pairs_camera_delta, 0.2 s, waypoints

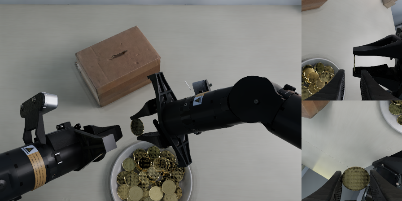R -16 48 484, -72 22 66, 31 95 2, 33. L -71 57 441, 62 -20 76, 73 -20 -65, 18. Camera 663, 0 -47 -88

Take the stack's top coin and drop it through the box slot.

R: position x=+3 y=-3 z=+3 rotation rx=+0.0 ry=+0.3 rz=+1.6 grip=-3 | L: rotation rx=+0.0 ry=+0.1 rz=+0.0 grip=-1
